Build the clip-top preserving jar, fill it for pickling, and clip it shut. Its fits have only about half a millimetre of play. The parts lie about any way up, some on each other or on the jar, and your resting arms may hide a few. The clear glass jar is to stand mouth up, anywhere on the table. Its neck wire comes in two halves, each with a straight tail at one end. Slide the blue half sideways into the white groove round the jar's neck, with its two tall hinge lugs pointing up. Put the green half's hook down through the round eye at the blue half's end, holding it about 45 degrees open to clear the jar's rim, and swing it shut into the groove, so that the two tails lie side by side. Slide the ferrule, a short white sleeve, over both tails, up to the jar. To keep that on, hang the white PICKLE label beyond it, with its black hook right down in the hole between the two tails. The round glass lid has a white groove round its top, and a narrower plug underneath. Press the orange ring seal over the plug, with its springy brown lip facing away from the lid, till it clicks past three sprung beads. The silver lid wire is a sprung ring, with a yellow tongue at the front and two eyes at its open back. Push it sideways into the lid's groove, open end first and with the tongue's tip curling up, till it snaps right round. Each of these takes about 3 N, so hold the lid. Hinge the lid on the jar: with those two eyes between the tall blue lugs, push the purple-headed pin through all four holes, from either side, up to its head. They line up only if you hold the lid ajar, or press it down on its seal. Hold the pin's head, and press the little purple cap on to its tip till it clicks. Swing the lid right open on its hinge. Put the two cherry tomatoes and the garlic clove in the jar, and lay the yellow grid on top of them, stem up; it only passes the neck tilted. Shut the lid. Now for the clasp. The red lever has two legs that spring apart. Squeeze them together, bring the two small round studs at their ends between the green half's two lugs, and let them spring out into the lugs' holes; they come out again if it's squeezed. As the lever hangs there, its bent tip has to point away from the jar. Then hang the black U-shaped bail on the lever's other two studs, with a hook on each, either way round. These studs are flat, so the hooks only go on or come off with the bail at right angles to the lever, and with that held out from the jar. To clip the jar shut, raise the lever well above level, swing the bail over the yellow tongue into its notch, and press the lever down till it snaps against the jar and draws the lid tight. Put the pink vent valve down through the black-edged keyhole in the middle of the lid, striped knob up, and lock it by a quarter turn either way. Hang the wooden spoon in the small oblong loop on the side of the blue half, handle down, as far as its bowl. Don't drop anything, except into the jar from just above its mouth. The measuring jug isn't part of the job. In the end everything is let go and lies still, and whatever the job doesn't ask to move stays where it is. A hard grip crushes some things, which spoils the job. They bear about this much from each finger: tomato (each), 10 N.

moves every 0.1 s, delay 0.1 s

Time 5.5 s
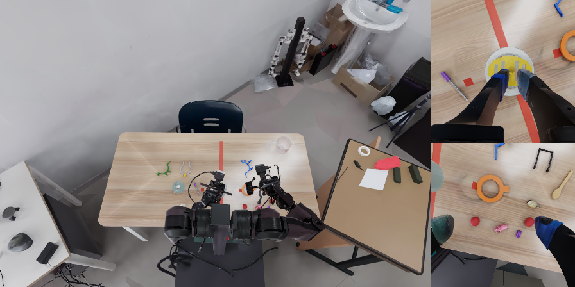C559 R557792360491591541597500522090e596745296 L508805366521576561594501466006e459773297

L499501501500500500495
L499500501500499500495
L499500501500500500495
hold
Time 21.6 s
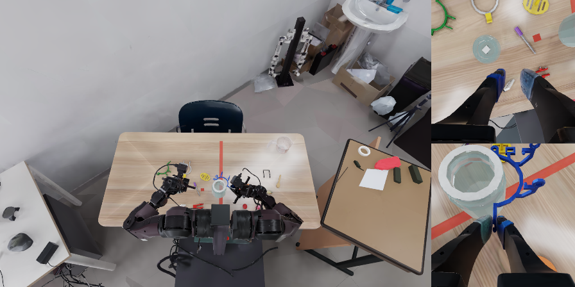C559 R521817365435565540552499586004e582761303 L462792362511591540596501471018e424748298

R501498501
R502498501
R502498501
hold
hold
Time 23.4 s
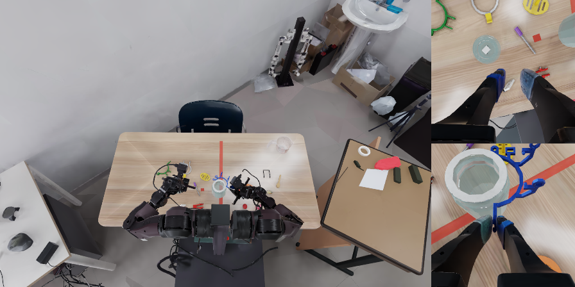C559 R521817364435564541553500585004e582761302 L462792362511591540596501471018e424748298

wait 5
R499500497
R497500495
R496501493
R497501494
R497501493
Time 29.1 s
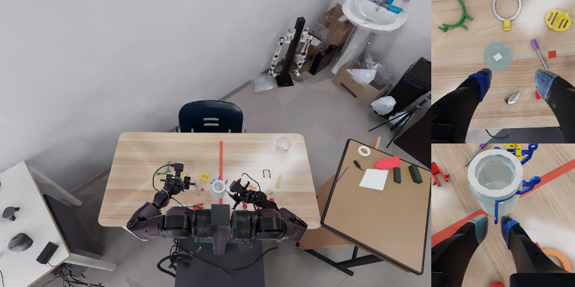C559 R522812356435564540552499585014e587756297 L455800369496588548600506496049e428754298

R524485497494513495500 L486526519505481502500
R522486499492515495500 L485526519505481502500e529527503
R522486500492515496500 L486526518505481501500e534528504
R523487503493515495500 L488526517505480500500
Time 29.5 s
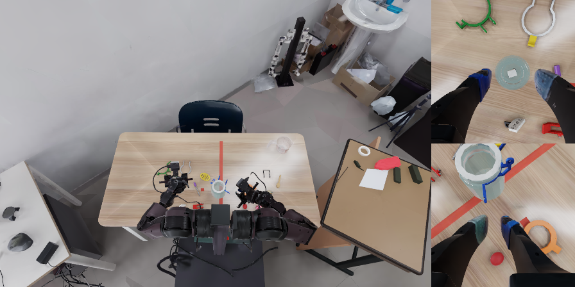C559 R532806356448572546568503573014e592750294 L447809377479583552597510523049e437762301

R523487503493515495500 L488528516504480500500
R523486502493515495500 L487525519505481501500
R523486502493515494500 L487525519505480502500e543516518
R523486503493515495500 L488526519505480502500e547513523
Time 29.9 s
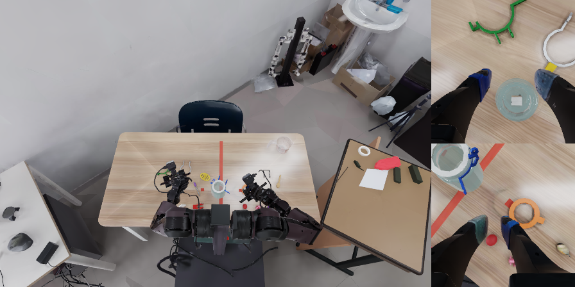C559 R542801357465581547583504555014e595746294 L439819384461577550586511550049e448768306

R520487503494513496500 L494526517504482499500
R514490504497508497500 L500518511502489498500
R512490504497508497500 L503506507501496499500
R514490503495510496500 L503501502
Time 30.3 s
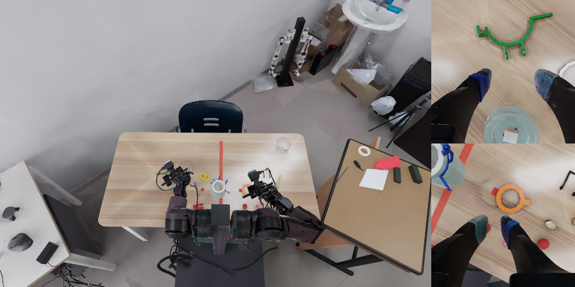C559 R548798358476586545591504541014e596743294 L436825389452575547576509564049e459771312

R514489504496509497500 L502502499e511502500
R507493503499505499500 L501502499e513503499
R507494502499504498500 L505504497
R507495501498505498500 L505504497
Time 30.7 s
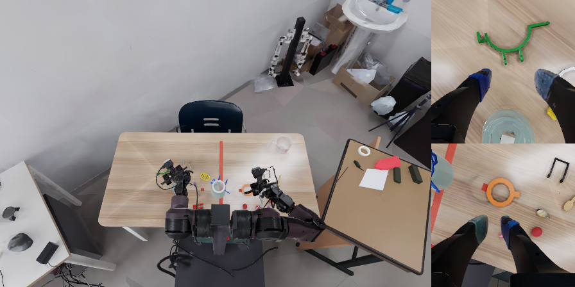C559 R552796358483589543595502533014e597743295 L436824389452574547576508565049e462771313

R507494503498505498500 L502503498
R506494502498505499500 L499502498
R505494502499505499500
R506495502499504499500 Le509501500
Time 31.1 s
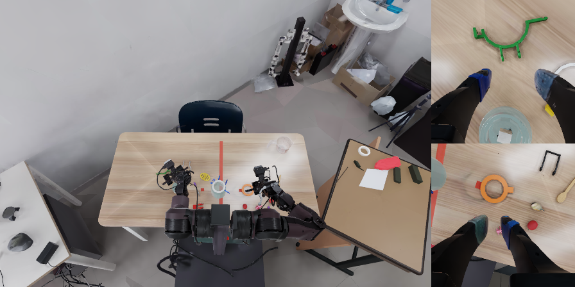C559 R555794359489590541597500525014e597743296 L437825389452575547576508565049e463771313

R505495502499503499500 Le509501500
R504497501 L502501499
R501498501
Re498504499
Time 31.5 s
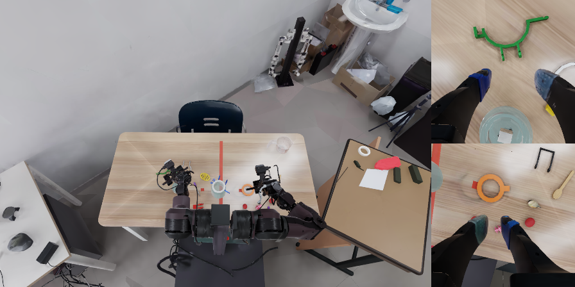C559 R557793359491591541597500523014e597743297 L437825389452575546576508565049e464772313

hold
hold
R499502498
hold
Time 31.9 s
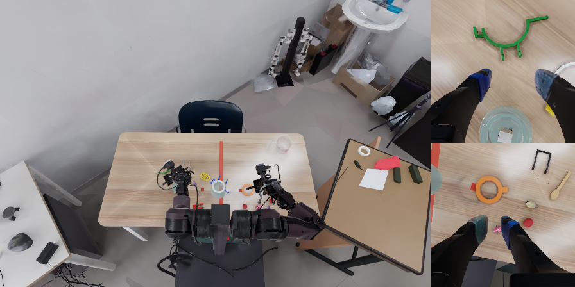C559 R557792360491591542598499522014e596743297 L437825389452575546576508565049e464772313

hold
hold
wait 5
L496507503
L493513506499500499500
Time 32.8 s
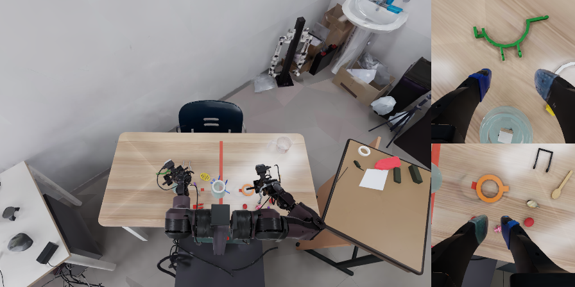C559 R557793360491591541597500522014e596743297 L436826389452575546576509564049e465771313

L494510505
L495504509
L494505509502500499500
L494507507
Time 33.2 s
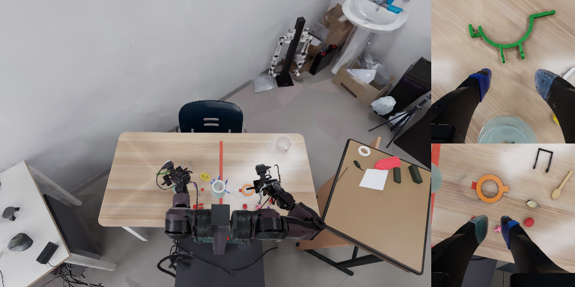C559 R557793360491591541597500522014e596743297 L435831390454577545577508563049e465770317

L494504506
L493502507
L494502506
L493502506
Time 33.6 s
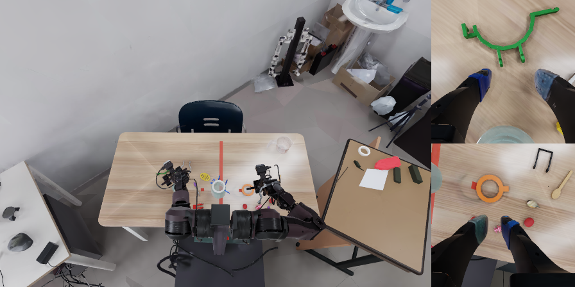C559 R557793360491591541597500522014e596743297 L434834391455577545577508563049e464768321

L493502507
L494500505
L497499502
L498499501500499500460
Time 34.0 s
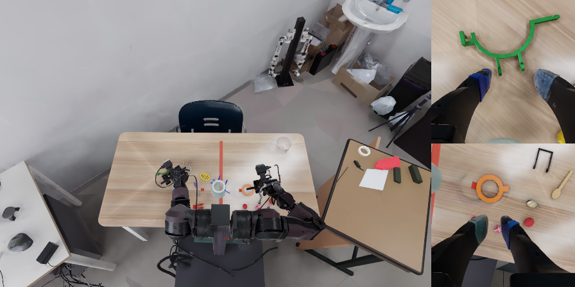C559 R557793360491591541597500522014e596743297 L433834393454576546577508563049e464766324

L497499500500499500460
L497499500500499500465
L498499500500499500471
L498499500500499500471
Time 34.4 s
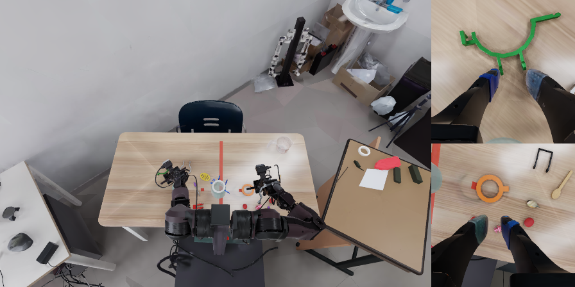C559 R557793360491591541597500522014e596743297 L433835393454576546577508564031e464766324

L499499501500499500471
hold
hold
hold
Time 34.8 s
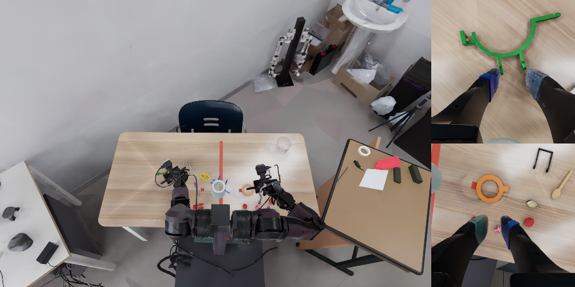C559 R557793360491591541597500522014e596743297 L433835393454576545576508564031e464767323

hold
L503486497
L507472493
L507475495
L510490490500510500490
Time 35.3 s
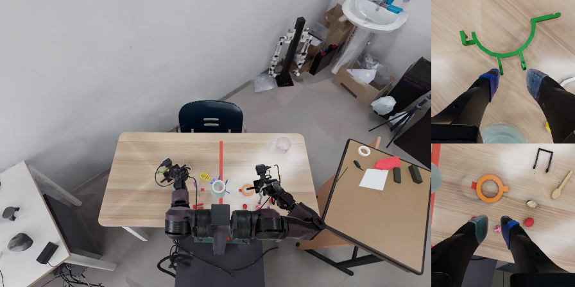C559 R557793360491591541597500522014e596743297 L435826393455576546576506565031e463769317

L513495488499517500490
L513494486500519501490
L514496484499519501490
L516497484499519501490
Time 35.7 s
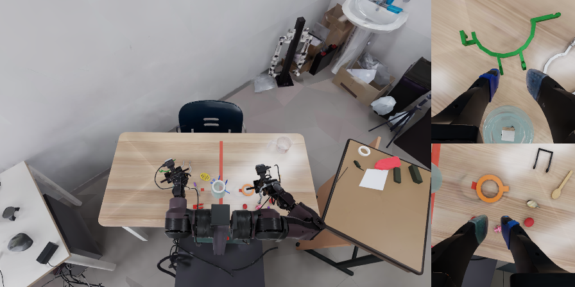C559 R557793360491591541597500522014e596744296 L440823389468577555589505545031e460772308

Re497506498 L516497484499520501490
Re497506498 L517497484499520500490
L516497484499519500490
L516496485499519500490
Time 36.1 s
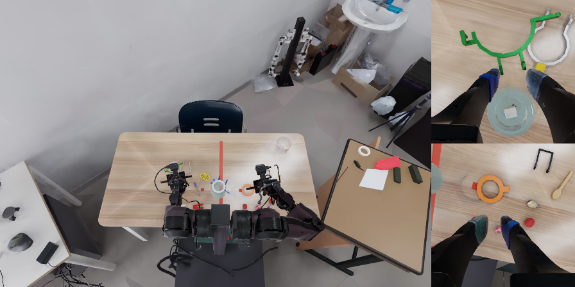C559 R557793360491591541597500522014e596745296 L447821384484577562598505519031e455772299

L517496485499519500490
L517496486500519500490
L517496486500520500490
L517496486499520500490
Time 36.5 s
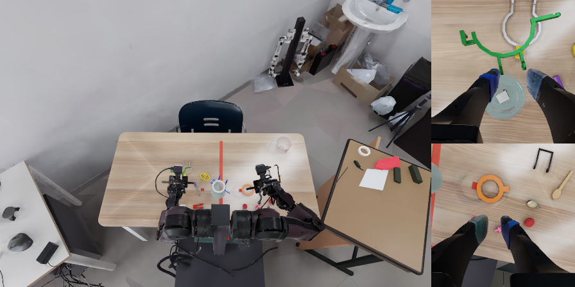C559 R557793360491591541597500522014e596745296 L455820379502577563600504491031e450770294

L516495487500519500490
L517494487500519500490
Re497506498 L518494486500519500490
Re497506498 L518494487500520499490
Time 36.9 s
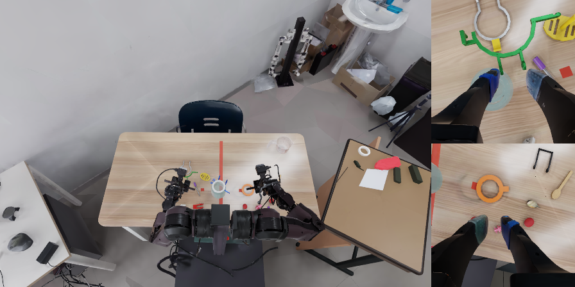C559 R557793360491591541597499523014e595745296 L461817375519578560594504465031e444768291

L518494487500520499490
L517494487501519500490
L518494487501519499490
L518495487500519499490
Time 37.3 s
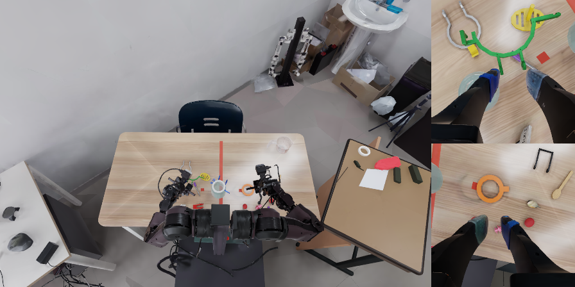C559 R557793360491591541597500522014e595746295 L468815370536577552581502441031e440765291

L518494488500520499490
L519492489501520499490e482487510
L518491490501519499490e481485513
L516491489501520500490
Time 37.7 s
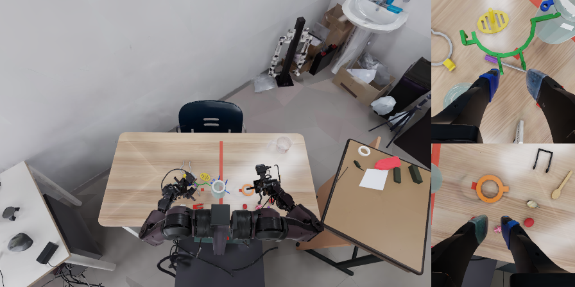C559 R557793360491591541597500522014e595746295 L476814364550577540562500422031e435762293

L516491491501520500490
Re497506498 L519491491501520499490
Re496506498 L517492492502518499490e489488517
L511494495502511499490e487486515
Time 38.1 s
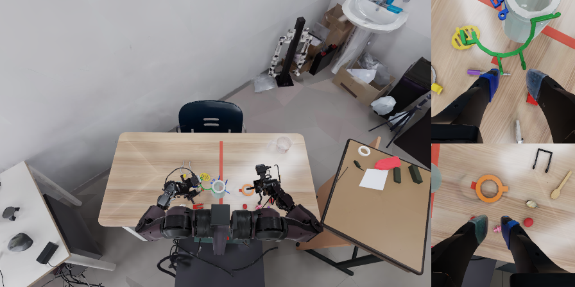C559 R557793360491591541597500522014e594747295 L483811359560576525539499408031e432758298

L505496496501510501490
L507494497501510500490
L510495496501510499490
L508496496500508499490
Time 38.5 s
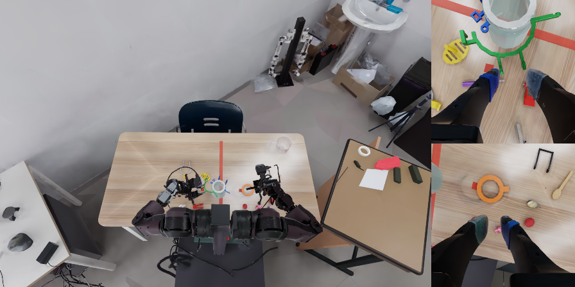C559 R557793360491591541597500522014e594747295 L486810357562576518527500404031e429755303

L505496498500506499490
L502500500
L500505501
L500508500e497494508
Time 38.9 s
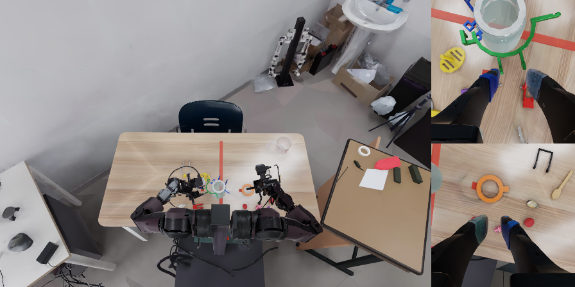C559 R557793360491591541597500522014e594748295 L486810357564576515522500403031e428752306

L501506499e496491509
hold
L499498503
hold
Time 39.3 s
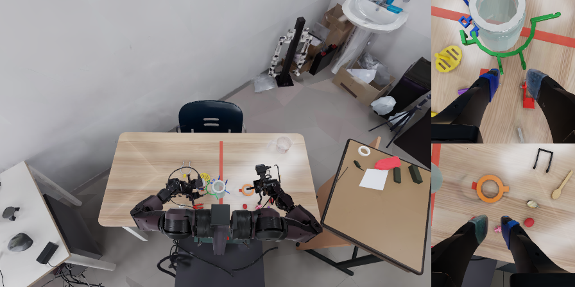C559 R557793360491591541597500522014e594748295 L487811356564576514521500402030e427751308

hold
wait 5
L500501500500504500490
L501502500500509500490
L500503503501511501490
